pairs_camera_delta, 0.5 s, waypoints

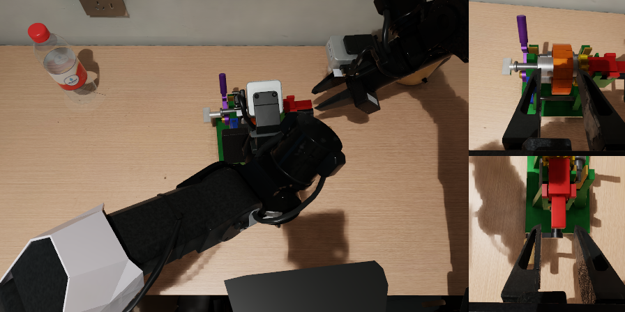R 147 -99 599, -70 32 63, -10 -93 36, 27. L 32 -64 545, -8 -63 77, 100 -9 3, 31. Camera 683, 0 -37 -93

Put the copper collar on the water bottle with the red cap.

R: position x=+0 y=+0 z=+0 grip=+1 | L: position x=+8 y=+24 z=+17 rotation rx=+2.6 ry=-0.5 rz=-0.1 grip=+1
